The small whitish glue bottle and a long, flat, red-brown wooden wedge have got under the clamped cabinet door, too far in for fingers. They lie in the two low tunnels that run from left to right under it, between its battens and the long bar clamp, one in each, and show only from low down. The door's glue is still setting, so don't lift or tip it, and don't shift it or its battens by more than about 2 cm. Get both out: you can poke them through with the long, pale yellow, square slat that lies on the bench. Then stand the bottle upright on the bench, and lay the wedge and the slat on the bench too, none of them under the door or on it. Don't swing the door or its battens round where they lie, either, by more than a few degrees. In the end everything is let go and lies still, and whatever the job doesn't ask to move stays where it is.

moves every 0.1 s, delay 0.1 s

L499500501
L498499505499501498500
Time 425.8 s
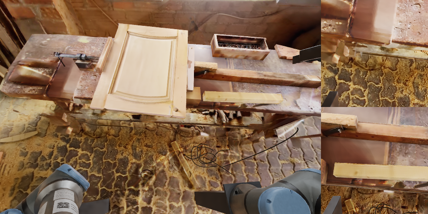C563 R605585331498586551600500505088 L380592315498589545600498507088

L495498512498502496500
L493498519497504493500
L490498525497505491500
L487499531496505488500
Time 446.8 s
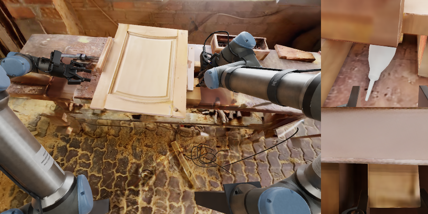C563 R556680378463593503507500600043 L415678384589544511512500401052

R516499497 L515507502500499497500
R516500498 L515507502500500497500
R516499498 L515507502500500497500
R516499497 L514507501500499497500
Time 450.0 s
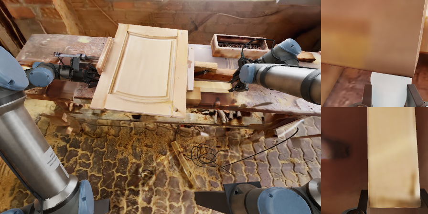C563 R601682373462593503507500600043 L432685386593535513514500401032

R516501499 L484496499
R516501498 L484496498
R515501499 L484497498
R516501499 L484497498
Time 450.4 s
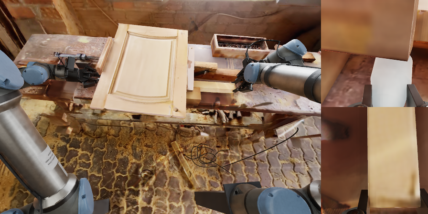C563 R606682372462593503507500600043 L427685385593535513514500401032

R516502499 L484497499
R516502498 L484497499
R515501498 L484497498
R515501499 L484498498
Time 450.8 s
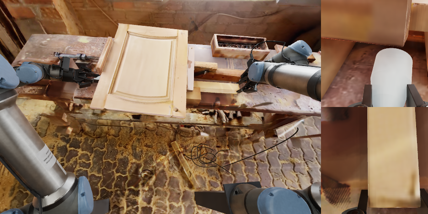C563 R612683372462593503507500600043 L421684385593535513514500401032

R516501499 L484498498
R516501499 L484497499
R516501498 L484496498
R515502498 L485495498
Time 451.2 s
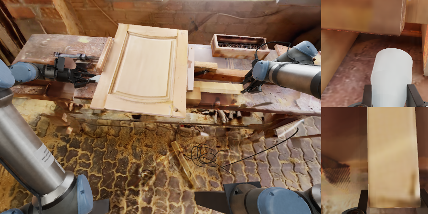C563 R617683372462593503507500600043 L416683384593535513514500401032

R516502498 L487492498
R516502499 L488489499
R510502499 L489487499
R505501499 L490487499
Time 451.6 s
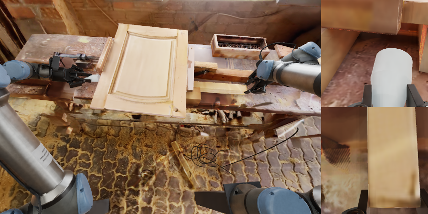C563 R622684371462593503507500600043 L412681383593535513514500401032

R501501499 L493490499
L494491500
L494491500
L493490500
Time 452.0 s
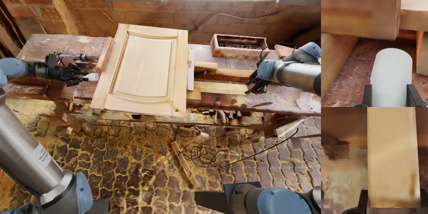C563 R623684371462593503507500600043 L410678383593535513514500401032

L493491499
L494492500
L494492500
L495492500
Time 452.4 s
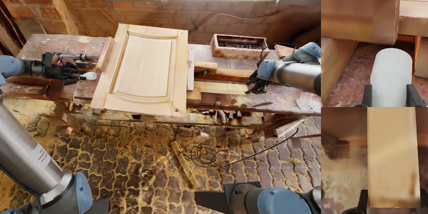C563 R623684371462593503507500600043 L408675383593535513514500401032

L495493499
L495494500
L495494500
L496494500
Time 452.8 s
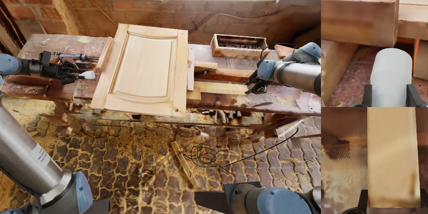C563 R623684371462593503507500600043 L407673383593535513514500401032

L496494500
L496495500
L497496500
L498496500
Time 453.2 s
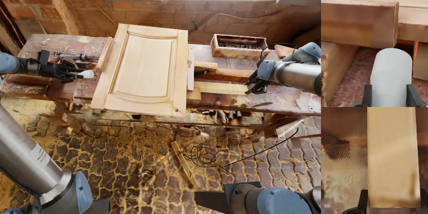C563 R623684371462593503507500600043 L406672383593535513514500401032

L497496500
L497496500
L497496500
L497496500
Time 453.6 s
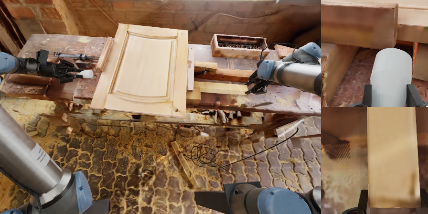C563 R623684371462593503507500600043 L405671383593535513514500401032

L497495500
L497496500
L497496500
L497496500
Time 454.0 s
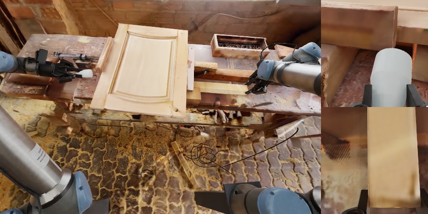C563 R623684371462593503507500600043 L405671382593535513514500401032

L497495500
L497496500
L498497500
L498498500
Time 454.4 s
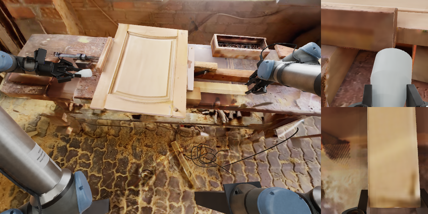C563 R623684371462593503507500600043 L404670382593535513514500401032

L499498500
L499498500
hold
hold
hold
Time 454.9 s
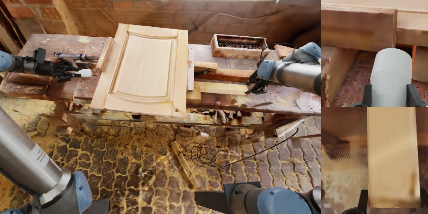C563 R623684371462593503507500600043 L404669382592536513514500401032

hold
R500500500500500500519 L499500500500500502490
R500500500500500500519 L498500500500500505490
R500500500500500500519 L496501499500500508490
R500500500500500500515 L496501499500500510490
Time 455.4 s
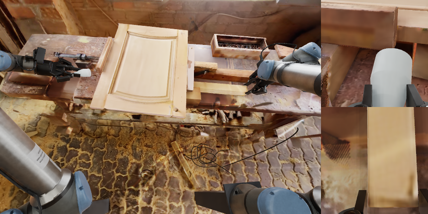C563 R623684371462593503507500600060 L403669382590541514514501401032

R494500501 L495501499500500512490
R488501501 L495501499501500513490
R483501501 L494501499501500514490
R484500501 L494501499501500514490
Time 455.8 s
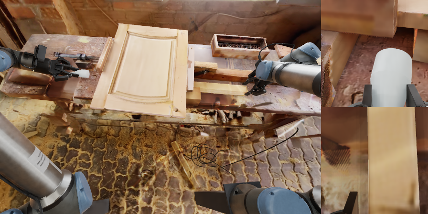C563 R620685371462593502507501600062 L400670382583554514514505401032

R484499502 L493500499500500514490
R484499502 L494501499500500514490
R483500502 L494501499500500514490
R483500502 L494501499501500514490
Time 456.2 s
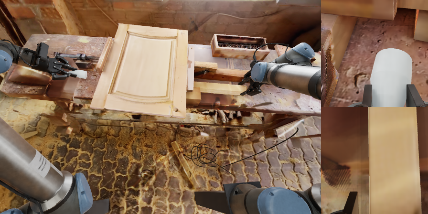C563 R614685371462593502507501600062 L398670382571569515513508401031

R483500502 L493500499501500513490
R484499502 L493500499501500513490
R484499502 L494501499501500514490
R483499502 L494501499501500514490
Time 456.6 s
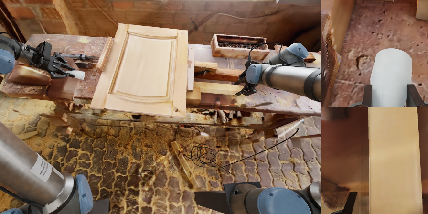C563 R608686372462593502507501600062 L395670382558580516511511401031

R483500502 L494501499500500514490
R483500502 L493500500500500514490
R484500502 L493501500500500514490
R483500502 L493500499501500514490
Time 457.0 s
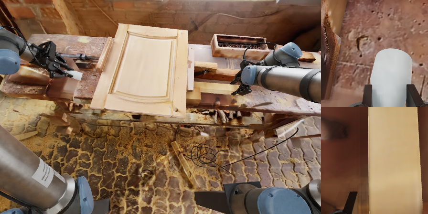C563 R602686372462593502507501600062 L392670382543589517509514401031

R484500502 L494501499501500514490
R483500502 L494500499501501514490
R484500501 L494501499500501514490
R484500501 L493500499501500514490
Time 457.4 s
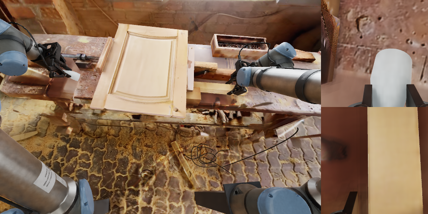C563 R597687373462593502507500600062 L389670381526595517506517402031

R484501501 L493500499501500514490
R484500502 L493500499501500514490
R483501502 L493500499500500514490
R484501502 L494500499501500514490
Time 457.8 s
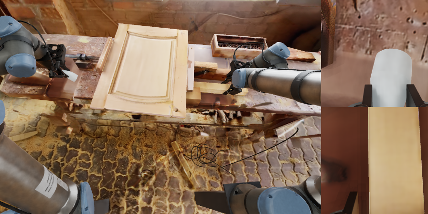C563 R591687373462593503507500600062 L386670381509598519503519402031

R484502501 L493500500501500514490
R484501501 L493500500501500514490
R484501501 L493500500500500514490
R483501501 L494501499500500514490
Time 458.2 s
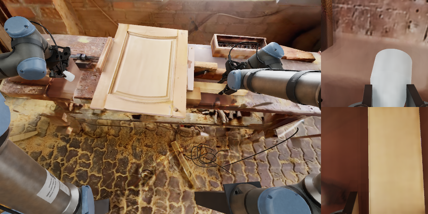C563 R585687374462593503507500600062 L383669381491597520499520402031

R484502501 L494502499500500514490
R484502501 L493502498501500513490
R490501501 L493503499501500513490
R495500501 L493503499500500514490
